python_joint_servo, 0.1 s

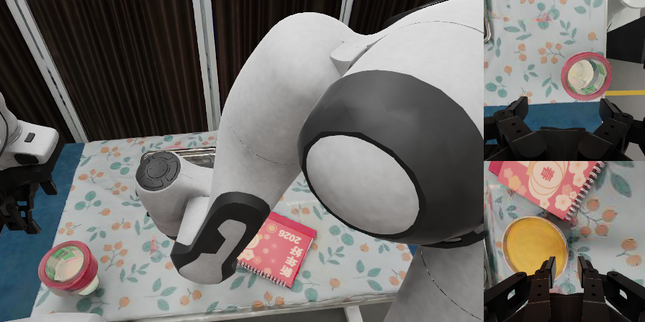R joints 48 4 -2 -150 -32 162 119, 319 88 96, 23 1 -97, -97 -4 -24, 28. L joints 8 -40 10 -161 8 122 57, 305 346 250, 0 0 -100, -100 1 0, 85. Camera -125 -39 804, 70 0 -72, -3 -100 -3
right.servo_j([0.843, 0.076, -0.033, -2.622, -0.556, 2.830, 2.070])
right.gripper.move(0.028)
left.servo_j([0.134, -0.699, 0.176, -2.817, 0.135, 2.121, 0.995])
left.gripper.move(0.085)

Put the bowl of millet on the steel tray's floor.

right.servo_j([0.844, 0.082, -0.034, -2.618, -0.561, 2.830, 2.075])
